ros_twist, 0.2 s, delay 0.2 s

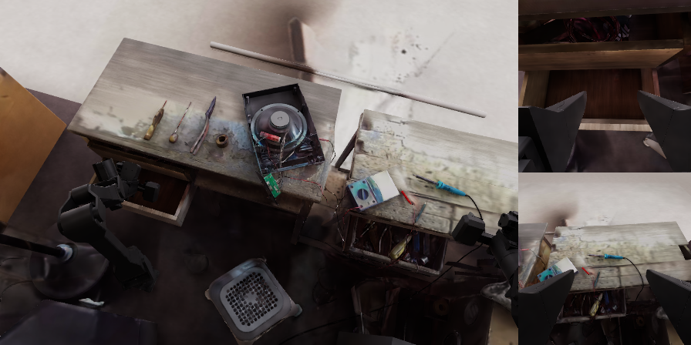R 354 -403 300, 79 0 -62, -1 -100 -1, 86. L 292 575 -36, 56 7 -82, 4 -100 -7, 61. Camera -11 41 1062, 39 12 -91, 31 -95 0

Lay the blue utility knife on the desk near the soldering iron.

right_twist: {linear: {x: -0.003, y: -0.043, z: -0.164}, angular: {x: -0.05, y: 0.31, z: 0.08}}
right_gripper: {position: 0.086}
left_twist: {linear: {x: 0.000, y: 0.000, z: 0.000}, angular: {x: 0.00, y: 0.00, z: 0.00}}
left_gripper: {position: 0.061}
